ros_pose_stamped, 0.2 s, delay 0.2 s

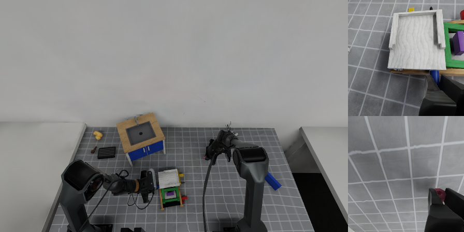R 387 -209 27, 4 26 -96, -99 10 -1, 16. L 217 67 42, 22 -58 -78, -97 -16 -16, 13. Camera -78 -27 965, 63 1 -78, 1 -100 0
right_pose: {position: {x: 0.3872, y: -0.2089, z: 0.0275}, orientation: {x: -0.665, y: 0.735, z: 0.087, w: 0.103}}
right_gripper: {position: 0.0161}
left_pose: {position: {x: 0.2175, y: 0.0674, z: 0.0415}, orientation: {x: 0.702, y: -0.631, z: 0.294, w: 0.150}}
left_gripper: {position: 0.0126}

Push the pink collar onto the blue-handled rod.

right_pose: {position: {x: 0.3459, y: -0.1727, z: 0.0466}, orientation: {x: -0.698, y: 0.703, z: 0.096, w: 0.095}}
right_gripper: {position: 0.0000}
left_pose: {position: {x: 0.2173, y: 0.0673, z: 0.0416}, orientation: {x: 0.703, y: -0.630, z: 0.294, w: 0.150}}
left_gripper: {position: 0.0000}
